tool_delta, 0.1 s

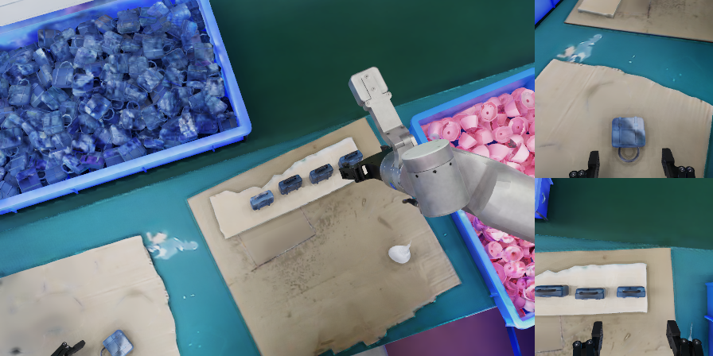R 163 961 302, -17 91 39, 91 -1 41, 63. L -287 1043 -19, 60 59 54, 66 1 -75, 63. Camera 1098, 0 96 27, 100 0 0

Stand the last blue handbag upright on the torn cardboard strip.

R500500500500500500501 L498500522498500500501
